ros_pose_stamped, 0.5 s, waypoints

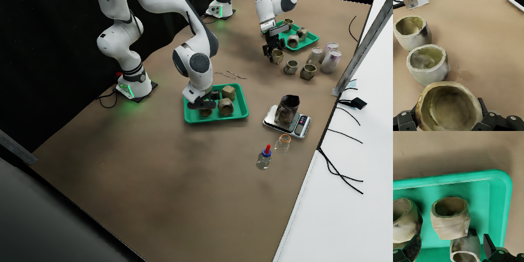R 434 -504 104, -20 33 -92, -86 -51 0, 90. L 610 45 67, 52 -29 -80, -49 -87 -1, 77. Camera 853 -1139 865, -37 48 -79, 84 54 -6
right_pose: {position: {x: 0.4336, y: -0.5036, z: 0.1043}, orientation: {x: -0.852, y: 0.484, z: 0.174, w: 0.096}}
right_gripper: {position: 0.0900}
left_pose: {position: {x: 0.6102, y: 0.0447, z: 0.0672}, orientation: {x: 0.918, y: -0.242, z: 0.305, w: 0.076}}
left_gripper: {position: 0.0770}

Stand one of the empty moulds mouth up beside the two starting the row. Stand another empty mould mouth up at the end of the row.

right_pose: {position: {x: 0.4370, y: -0.4985, z: 0.0513}, orientation: {x: -0.854, y: 0.471, z: 0.195, w: 0.105}}
left_pose: {position: {x: 0.6174, y: 0.0427, z: 0.0265}, orientation: {x: 0.917, y: -0.242, z: 0.306, w: 0.079}}
left_gripper: {position: 0.0375}
